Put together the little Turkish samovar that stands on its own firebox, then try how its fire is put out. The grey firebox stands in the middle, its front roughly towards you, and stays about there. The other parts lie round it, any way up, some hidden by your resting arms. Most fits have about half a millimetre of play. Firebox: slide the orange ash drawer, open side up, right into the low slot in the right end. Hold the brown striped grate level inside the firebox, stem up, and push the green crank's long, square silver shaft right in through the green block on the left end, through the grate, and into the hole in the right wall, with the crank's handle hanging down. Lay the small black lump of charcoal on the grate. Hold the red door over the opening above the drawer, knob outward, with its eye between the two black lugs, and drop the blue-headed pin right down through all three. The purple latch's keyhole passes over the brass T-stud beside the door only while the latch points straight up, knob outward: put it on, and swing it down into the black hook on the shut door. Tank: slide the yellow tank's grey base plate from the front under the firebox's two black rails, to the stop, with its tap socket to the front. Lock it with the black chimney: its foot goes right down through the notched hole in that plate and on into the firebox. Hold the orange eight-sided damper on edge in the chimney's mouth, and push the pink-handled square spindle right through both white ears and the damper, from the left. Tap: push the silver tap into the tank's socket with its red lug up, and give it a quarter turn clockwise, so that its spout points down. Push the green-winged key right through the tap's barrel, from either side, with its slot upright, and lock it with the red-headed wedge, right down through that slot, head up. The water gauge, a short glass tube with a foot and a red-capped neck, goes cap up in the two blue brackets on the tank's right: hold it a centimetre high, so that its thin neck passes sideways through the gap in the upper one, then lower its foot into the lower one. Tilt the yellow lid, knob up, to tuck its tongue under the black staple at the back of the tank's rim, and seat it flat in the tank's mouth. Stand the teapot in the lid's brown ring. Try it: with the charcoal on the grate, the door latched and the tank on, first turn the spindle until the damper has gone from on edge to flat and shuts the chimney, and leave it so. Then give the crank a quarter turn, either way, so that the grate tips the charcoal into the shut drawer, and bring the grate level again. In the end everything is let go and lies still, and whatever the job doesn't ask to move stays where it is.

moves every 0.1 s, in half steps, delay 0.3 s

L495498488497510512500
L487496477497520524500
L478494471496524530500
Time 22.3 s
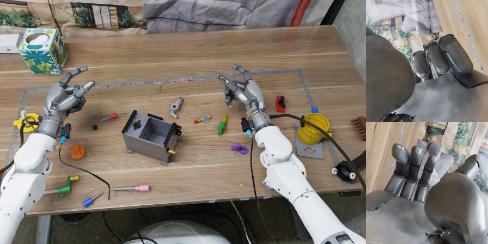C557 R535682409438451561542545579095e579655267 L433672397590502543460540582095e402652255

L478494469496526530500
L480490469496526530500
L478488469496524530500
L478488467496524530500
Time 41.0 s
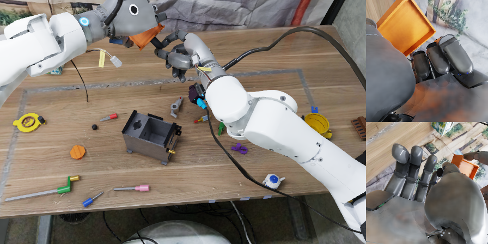C557 R488629385412495548546523586014e590638287 L476620392481563575572457554071e394626289

hold
L500500498500500500526
L500500498500500500526
L502500498500500500522
hold
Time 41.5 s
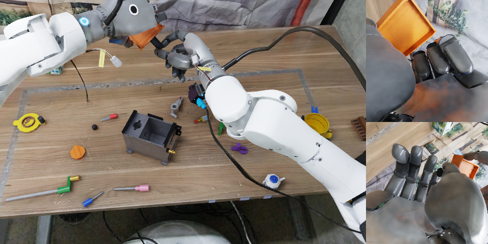C557 R488629385412496548546523586014e590638288 L476620392481563575572457554071e394626289

hold
hold
hold
hold
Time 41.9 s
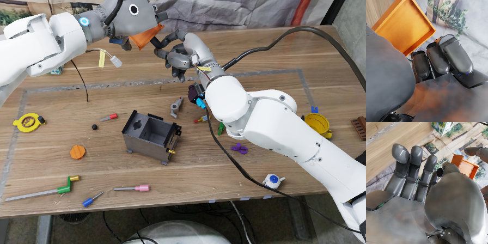C557 R488629385412495548546523586014e590638287 L477619392481563575572457554091e394625289

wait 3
L499484486
L500466472
R517520485494496498490 L498460474
R532542472486492495490 L497462480498498500500
R546556467482492493490 L497468482
R533534480490496493490 L497474490
R533534480492496496490 L493482492492494496500
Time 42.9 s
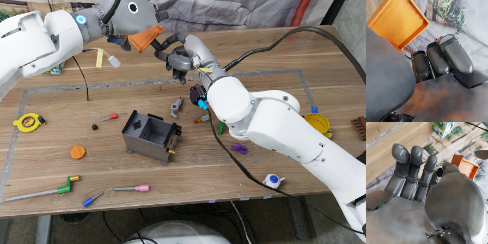C557 R490633382411499545543526586014e593637286 L477615386481565574572458555091e394624289

R536544470488494495490 L487486489482490493500
R546560465484494493490 L489480489482490493500
R531536478492496496490 L492484496490492495500
R531538478492498496490 L486492495490492495500
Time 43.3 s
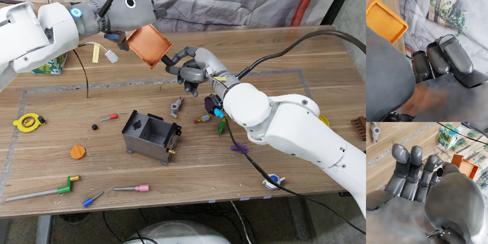C557 R496641377409505541540532586014e600633280 L476612383480570568569461561091e394623290

R536546470490496495490 L481498487484492493500
R544560465486494495490 L475498486483490491500
R531542478490496495490 L480496493490492495500
R533544478490496495490 L476504493488492495500
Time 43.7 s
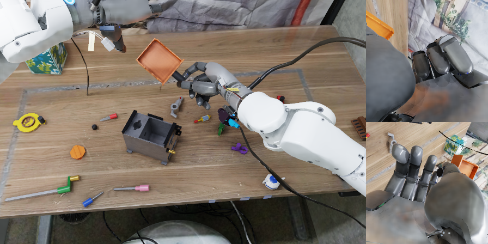C557 R501647373408510538539535585014e606630275 L474611381480577561565464567091e394622291

R536550472490494497490 L471512484482490493500e477484485
R546564469488496493490 L461514486480488493500e469480480
R533546478490498495490 L470510492488492497500
R531544478490496495490 L470512492488492497500
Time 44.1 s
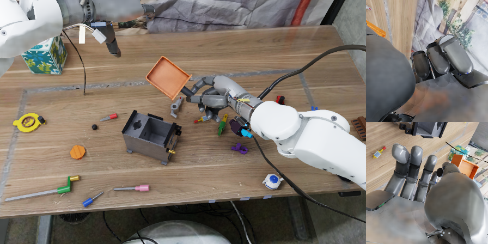C557 R507655367406514533535540584014e612625269 L471612378481584551559468574091e393621291

R536552474490494495490 L463520486484490493500
R544566469488496493490e512486467 L453526483480488493500e466484466
R531548478490498495490e504504474 L467518490488492495500e468476474
R525546478488498497490 L462520492488490497500
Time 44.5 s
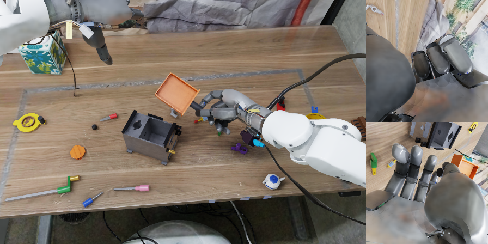C557 R514665362406519528533545583014e617619263 L464615375482590539553476581091e388618287

R530552476488496497490 L461530484482490495500
R538566470486494495490 L449536483480488493500
R529548480490496495490e499512478 L463522490488492495500e474482470
R525550480490496495490e493524480 L461526490488492495500e472476466
